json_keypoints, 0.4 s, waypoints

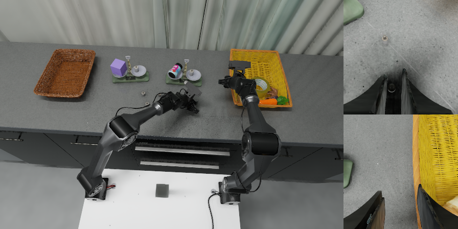R 466 -307 122, 69 -2 -72, -3 -100 0, 34. L 412 -137 12, 50 -51 -71, -72 -69 -1, 17. Camera -174 -18 882, 51 -1 -86, 2 -100 2
{"right": {"points": [382.3, -304.3, 208.7, 466.5, -279.7, 122.5, 464.9, -333.5, 122.3]}, "left": {"points": [352.3, -76.7, 96.5, 398.4, -150.2, 11.5, 425.1, -124.7, 12.0]}}

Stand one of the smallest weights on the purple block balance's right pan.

{"right": {"points": [382.3, -304.3, 208.7, 466.5, -279.1, 122.5, 464.8, -334.0, 122.3]}, "left": {"points": [351.8, -76.0, 96.4, 400.0, -147.5, 11.5, 422.6, -126.1, 12.0]}}
